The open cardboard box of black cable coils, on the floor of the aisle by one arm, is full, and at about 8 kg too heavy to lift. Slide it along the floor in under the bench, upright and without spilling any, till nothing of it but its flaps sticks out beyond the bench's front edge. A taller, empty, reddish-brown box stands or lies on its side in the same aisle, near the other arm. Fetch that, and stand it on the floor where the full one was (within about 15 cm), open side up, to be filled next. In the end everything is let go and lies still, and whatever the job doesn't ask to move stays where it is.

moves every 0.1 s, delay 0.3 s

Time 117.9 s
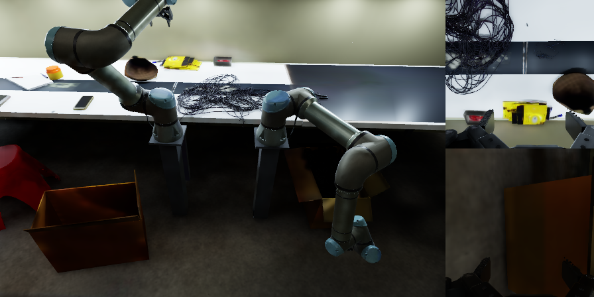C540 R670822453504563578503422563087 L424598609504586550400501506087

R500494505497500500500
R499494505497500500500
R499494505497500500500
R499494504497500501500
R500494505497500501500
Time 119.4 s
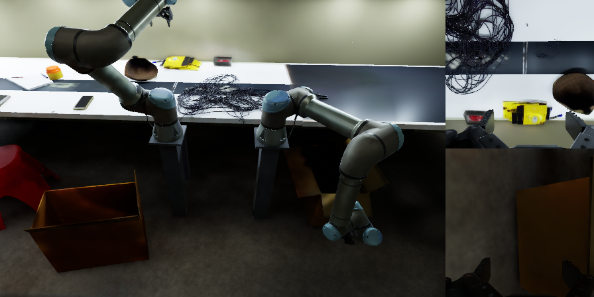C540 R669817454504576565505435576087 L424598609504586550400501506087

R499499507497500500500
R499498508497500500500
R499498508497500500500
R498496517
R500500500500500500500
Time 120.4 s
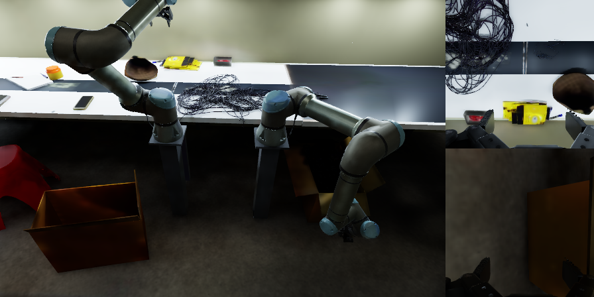C540 R668817454504581559505441581088 L424598609504586550400501506087

hold
R500499501
R500499503502500501500
R500499505
R501500505
R500501506
R500500506
R499500506
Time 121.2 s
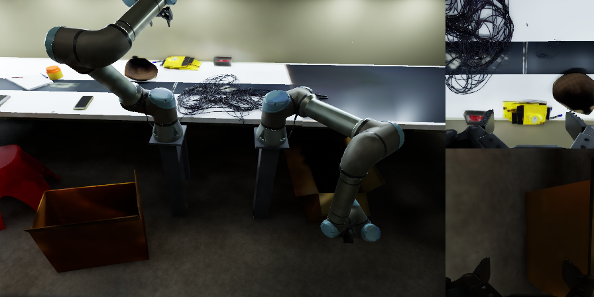C540 R668817454503579561505439579088 L424598609504586550400501506087

R499500507
R499499508
R499499510
R499499511
R499499510
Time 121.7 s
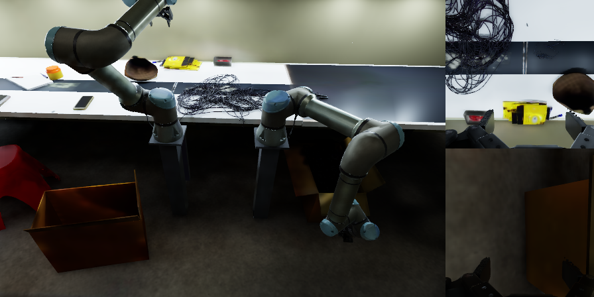C540 R668818455504580560505440580087 L424598609504586550400501506087

R499499510
R499498510
R499498510
R499498510
R500499510
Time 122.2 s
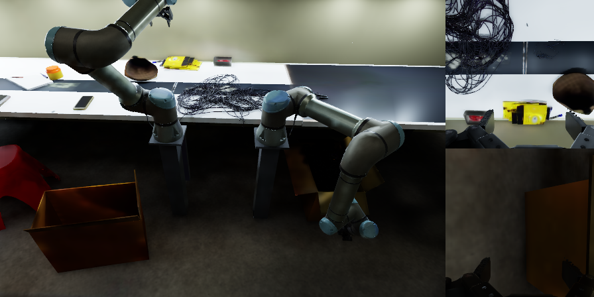C540 R667818457503580560505440580087 L424598609504586550400501506087

R500499512
R500498513
R499498515
R500497514
R500497513
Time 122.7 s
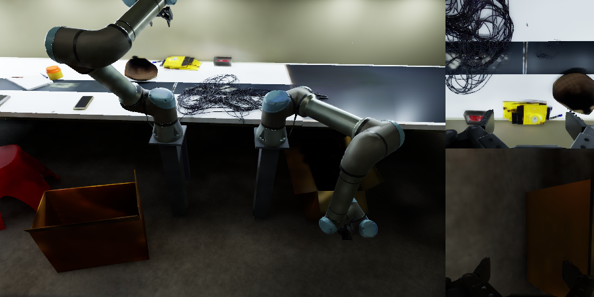C540 R667818459503580560505440580088 L424598609504586550400501506087

R500496516
R500498512
R501496513
R500498510
R499498509
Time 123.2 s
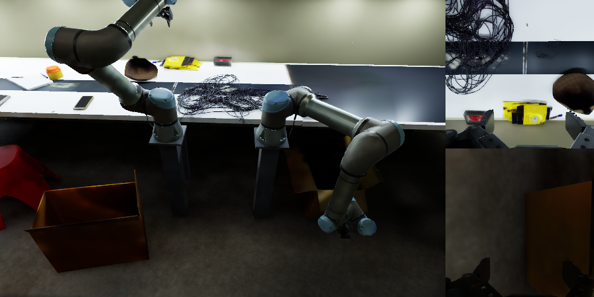C540 R667818462503580560505440579087 L424598609504586550400501506087

R499498510
R499498510
R499498514
R500497514
R499498515
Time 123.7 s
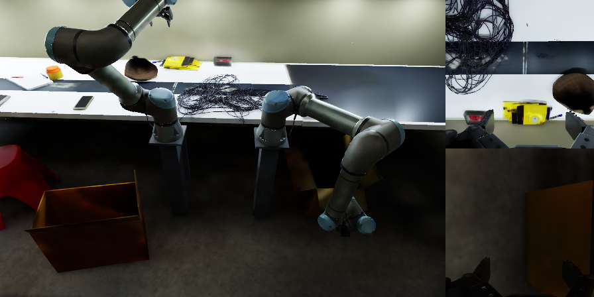C540 R667817463503580560505439579088 L424598609504586550400501506087

R500496517
R500497515
R501496517
R500498512
R501496515
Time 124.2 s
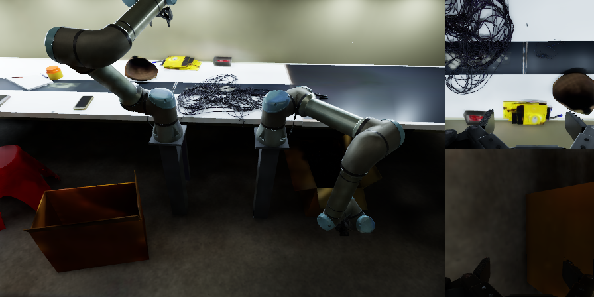C540 R666818465503580560505439579087 L424598609504586550400501506087

R499498510
R499499509
R499499509
R498498512
R499499512
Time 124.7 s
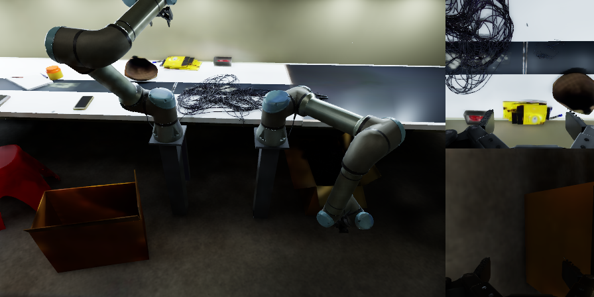C540 R667817468503580560505439579087 L424598609504586550400501506087

R499497515
R500498512
R500497516
R499497514
R501496515
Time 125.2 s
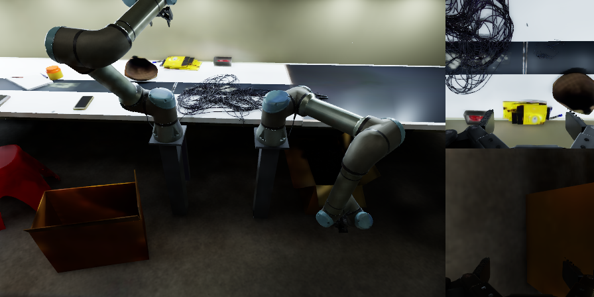C540 R666818469503580560505440579088 L424598609504586550400501506087

R499498511
R500496514
R499499510
R499498513
R499499512
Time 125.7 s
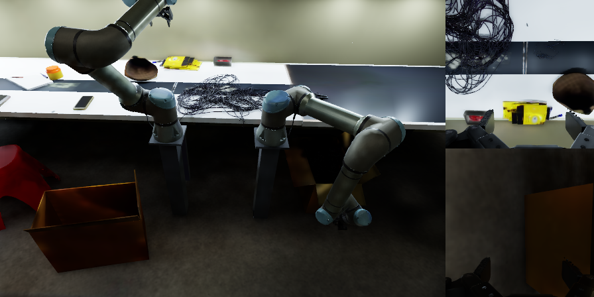C540 R666817472503580560505440580087 L424598609504586550400501506087

R499497515
R499497513
R499495516
R499496510
R499496509
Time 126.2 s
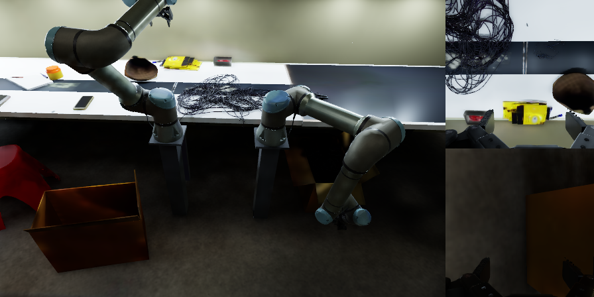C540 R666817474503580560505440580087 L424598609504586550400501506087

R499496509
R499496511
R499494513
R500497509
R500496511
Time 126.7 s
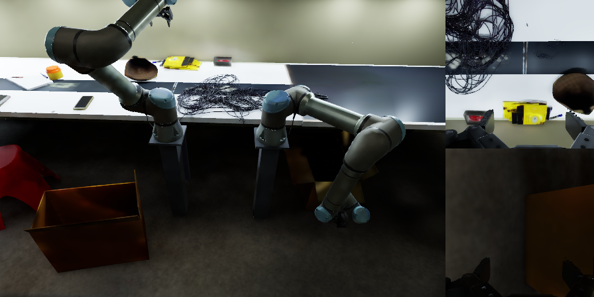C540 R666816477503580560505440579087 L424598609504586550400501506087

R500500505
R501498508
R500500500
R500500500
R499501497
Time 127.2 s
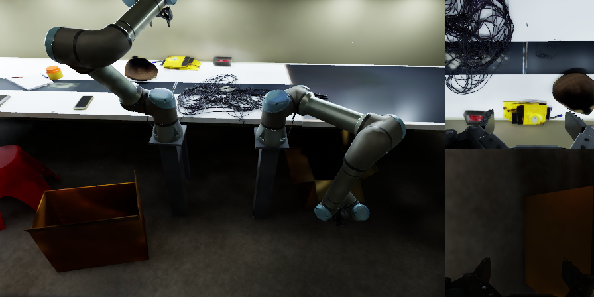C540 R666816478503580561505439579087 L424598609504586550400501506087

R500501497
hold
hold
hold
hold
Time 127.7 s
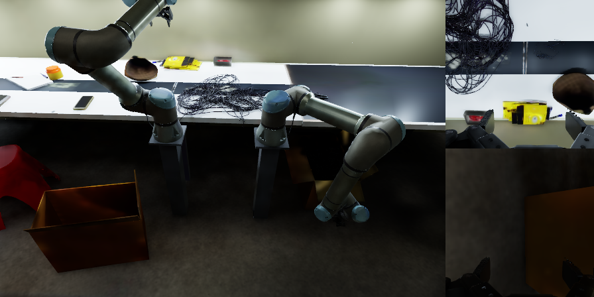C540 R666816478503579561505439579087 L424598609504586550400501506087

R500500502
R500500503
R500500505
R499500506
R499500506
R499500506
R499499508
R499499510
R498499511
R499499510
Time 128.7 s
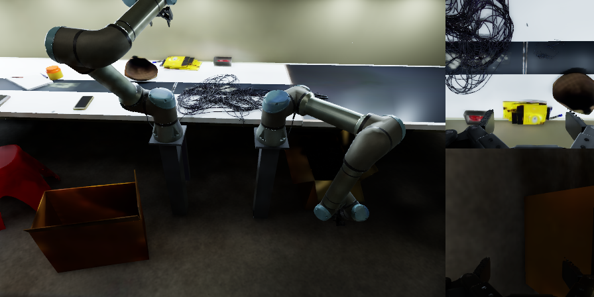C540 R666816479503580560505440580087 L424598609504586550400501506087

R498500510
R498500511
R498500511
R498500511
R498500511
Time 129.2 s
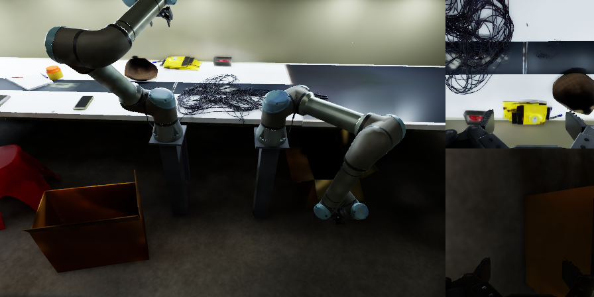C540 R666816481504580560505440580087 L424598609504586550400501506087

R498500511
R498499511
R498500511
R498500511
R498500510
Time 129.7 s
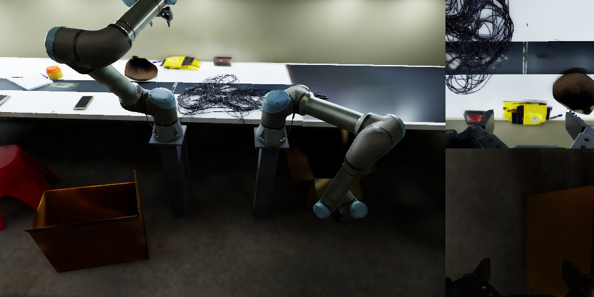C540 R666816483504580560505440580087 L424598609504586550400501506087

R498499510
R497499511
R498500511
R497500512
R497499514
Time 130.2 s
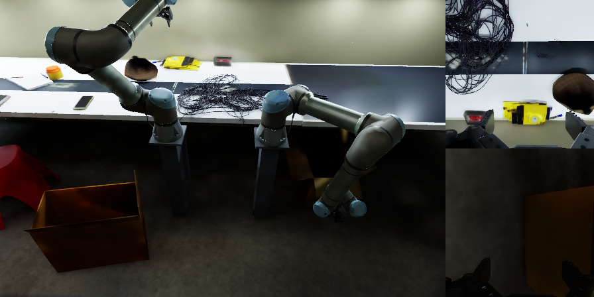C540 R666816485504580560505440580087 L424598609504586550400501506087

R498499511
R498500510
R498500511
R497500515
R499499515
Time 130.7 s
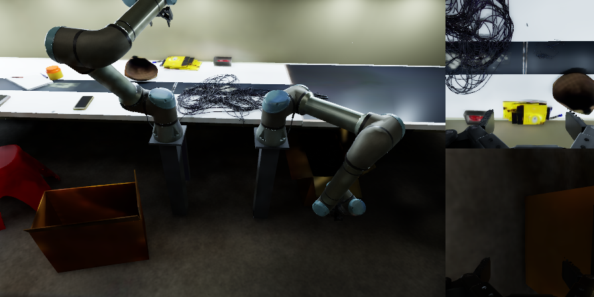C540 R666817486504580560505440580087 L424598609504586550400501506087

R498499511
R498499515
R498499512
R498498516
R498498512
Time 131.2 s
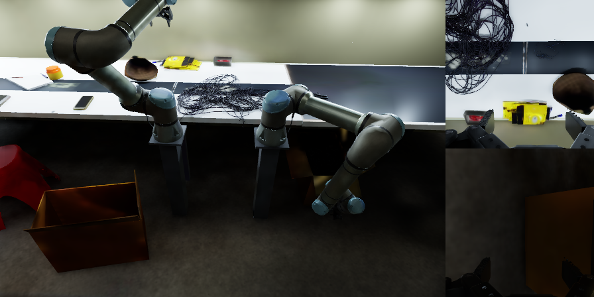C540 R665817488503580560505440580087 L424598609504586550400501506087

R499497515
R499498513
R499497516
R499498510
R498499509
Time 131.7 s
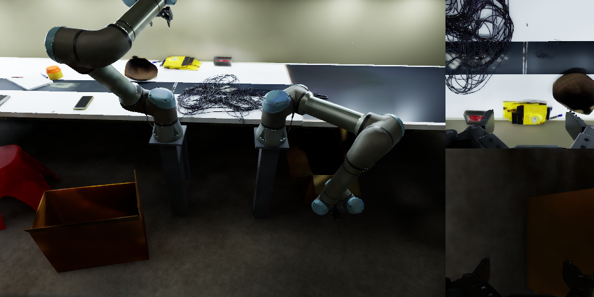C540 R665817491503580560505440580087 L424598609504586550400501506087

R498499510
R498499510
R498498513
R499498514
R498498514
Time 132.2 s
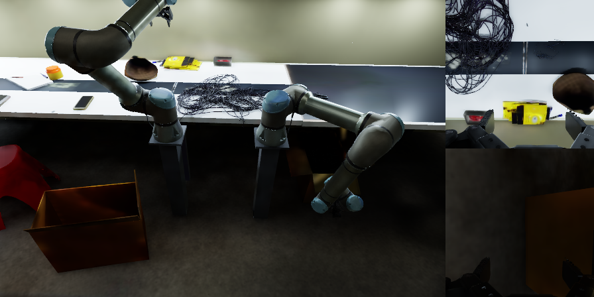C540 R665817493503580560505440580088 L424598609504586550400501506087

R498497517
R498498515
R499497517
R500500500500500500500
R500500500
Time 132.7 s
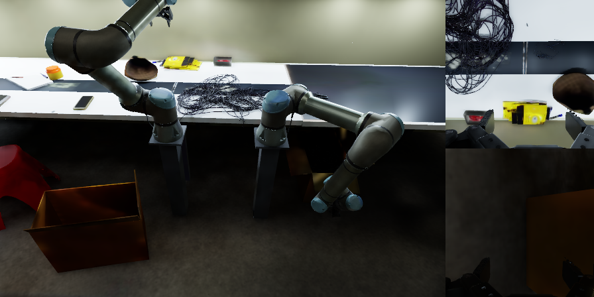C540 R665817495503580560505440580087 L424598609504586550400501506087

R499501495
R500501498
hold
hold
hold
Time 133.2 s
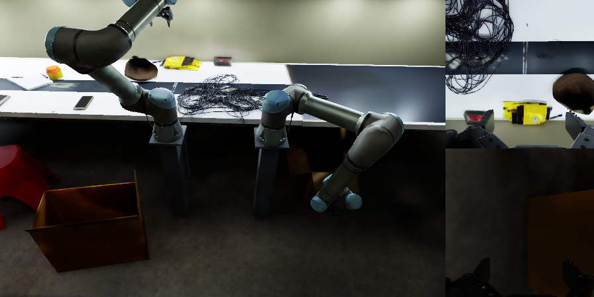C540 R665817495503580560505440580088 L424598609504586550400501506087

hold
R500499501501500500500
R500499503502500500500
R500499504
R500500504
R500500505
R500500506
R500500505
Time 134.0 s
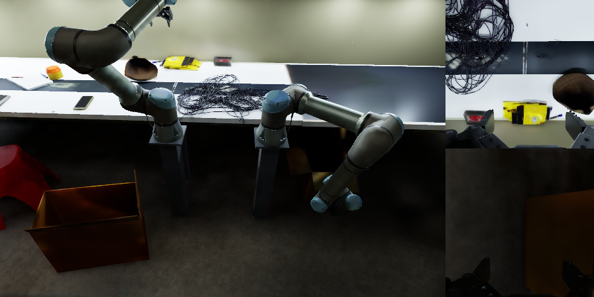C540 R665817496503579561505438579088 L424598609504586550400501506087

R499500506
R499500507
R499499509
R498499510
R498499510
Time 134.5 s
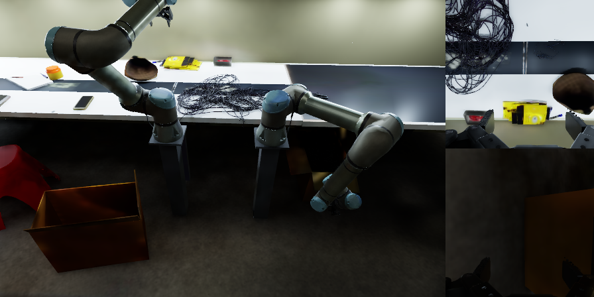C540 R665817497504579561505439579087 L424598609504586550400501506087

R497499510
R498498513
R498498512
R498497515
R498498512
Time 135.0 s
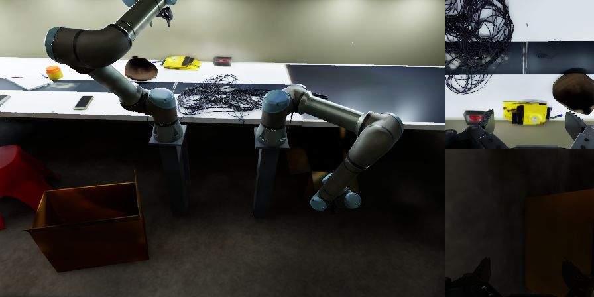C540 R665818498504579561505439579087 L424598609504586550400501506087

R499497516
R500498510
R500497515
R499498510
R500497514
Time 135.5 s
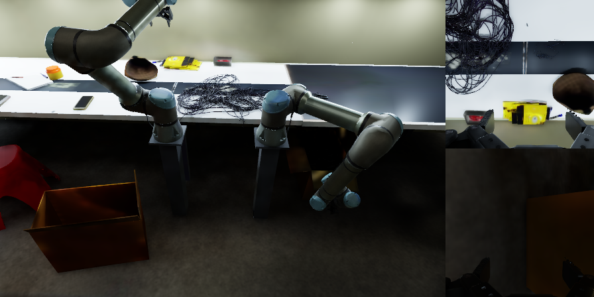C540 R665818499503579561505439579088 L424598609504586550400501506087

R500498509
R500497514
R500498509
R500497512
R499497511
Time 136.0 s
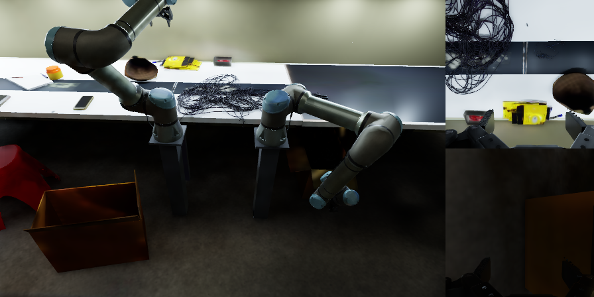C540 R665818502503579561505439579087 L424598609504586550400501506087

R500496514
R500498509
R500499507
R499499508
R498498509
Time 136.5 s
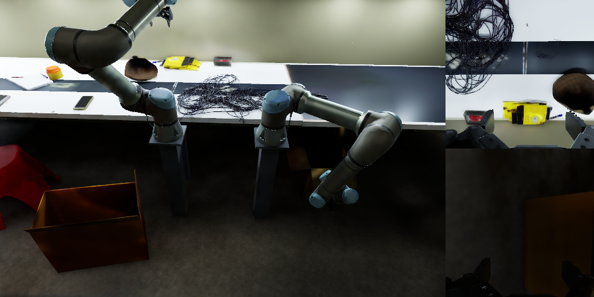C540 R665817505504579561505439579087 L424598609504586550400501506087

R498498510
R498498511
R498497513
R499499509
R499499508
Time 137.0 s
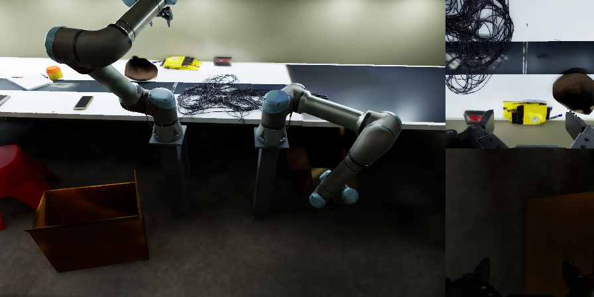C540 R665817506504579561505439579087 L424598609504586550400501506087

R498499509
R498498509
R498498512
R499498513
R499498510
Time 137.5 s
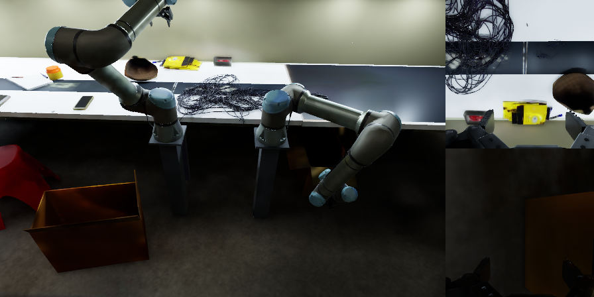C540 R665817508504579561505439579088 L424598609504586550400501506087

R499497513
R498498511
R499496514
R500497512
R500496515
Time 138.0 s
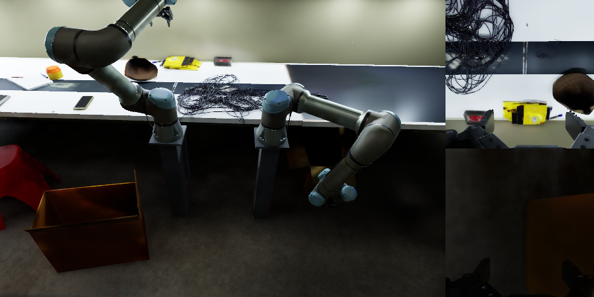C540 R664818510503579561505439579087 L424598609504586550400501506087

R500498509
R500496512
R500496510
R500495513
R500495510
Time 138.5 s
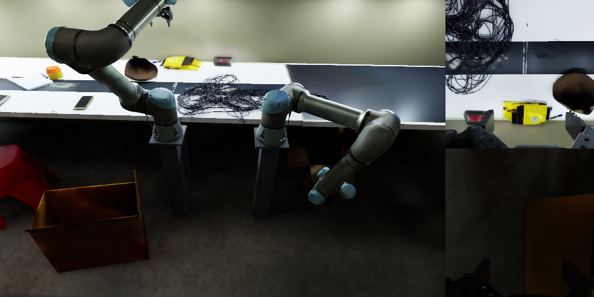C540 R664817512503579561505439579087 L424598609504586550400501506087

R501492514
R501495508
R500496507
R500496508
R499497506
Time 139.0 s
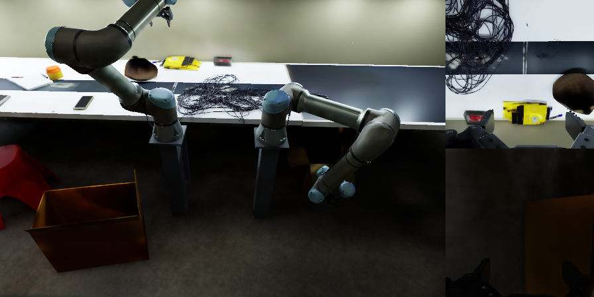C540 R664816515503579561505439579087 L424598609504586550400501506087

R500498505
R500499504
R500499504
R500500500
hold
